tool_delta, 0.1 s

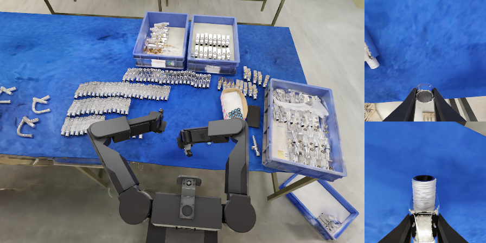R 29 1170 520, -2 100 0, -97 -2 -24, 28. L -138 1093 585, -1 100 0, 98 1 -22, 23. Camera 1220, 1 86 52, 100 -1 0

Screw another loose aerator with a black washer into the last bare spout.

R501499509502500499489 L500500500500500500492
